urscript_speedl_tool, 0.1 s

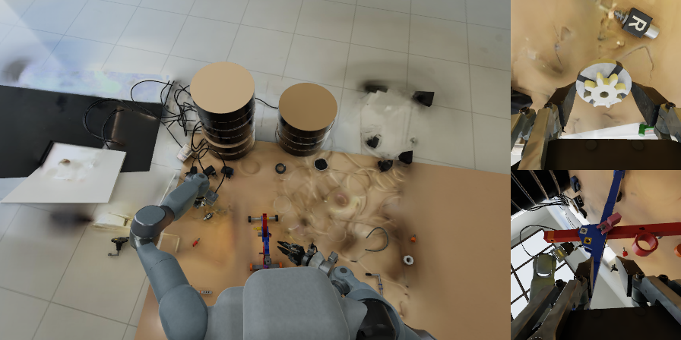R 102 1309 206, -78 37 50, 1 81 -59, 29. L -285 1448 454, -13 99 8, -46 1 -89, 64. Camera 1517, 0 92 40, 100 0 0

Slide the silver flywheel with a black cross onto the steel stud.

speedl(in_tool([-0.048, -0.058, -0.030, -0.35, -0.38, 0.47]), a=5) # right
rq_move(179) # right
speedl(in_tool([0.126, 0.062, -0.013, -0.06, 0.61, -0.30]), a=5) # left
rq_move(197) # left
